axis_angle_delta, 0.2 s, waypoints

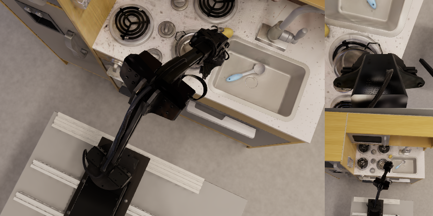R 336 -94 69, -1 0 -100, -97 -23 1, 32. Camera 63 -93 832, 15 7 -99, 42 -91 0

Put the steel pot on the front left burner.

position: -0.1 1.5 0.2; rotation: 0.01 -0.98 0.20 0.5; gripper: 3.3
